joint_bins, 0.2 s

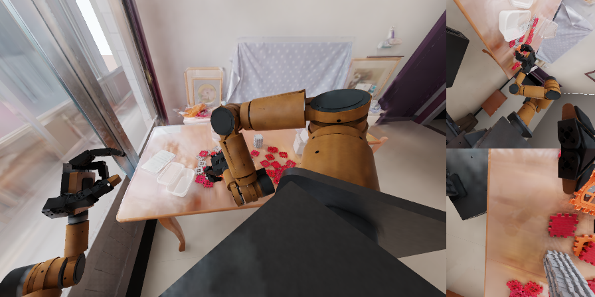R joints -18 94 113 104 53 -112 -5, 491 -353 32, -14 -8 -99, -50 87 1, 50, tips -93 -73 150, -112 -134 150, -79 -142 150, -38 -90 42, -19 -109 35. L joints -90 -103 -95 93 21 43 89, 523 40 329, -39 -92 2, 92 -39 10, 69, tips -94 70 152, -117 143 154, -92 160 151, -37 91 42, -18 109 35. Torso joints 477. Base. Head -38 42. Camera 79 -39 686, 59 -46 -66, -61 -79 0

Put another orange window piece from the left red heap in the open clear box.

135 125 130 132 127 130 124 83 128 128 128 128 128 128 128 128 128 128 128 128 128 128 128 128 128 128 128 128 128 128 115 128 128 128 128 128 128 128 128 128 128 128 128 128 128 128 128 128 128 128 128 128
